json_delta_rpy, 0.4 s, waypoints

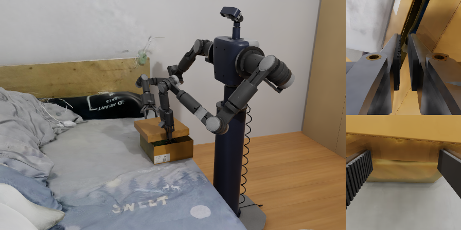R 427 -263 152, 6 74 -67, 99 3 13, 65. L 417 51 169, -20 -27 -94, 35 -92 19, 7. Camera 982 1679 926, -32 -88 -34, -94 34 0

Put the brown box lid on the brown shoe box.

{"right": {"position": {"x": -25.1, "y": 6.9, "z": -6.0}, "rotation": {"roll": 2.0, "pitch": 1.1, "yaw": 0.5}}, "left": {"position": {"x": -21.4, "y": 5.6, "z": -4.0}, "rotation": {"roll": 0.0, "pitch": 2.6, "yaw": 0.5}, "grip": 0.14}}
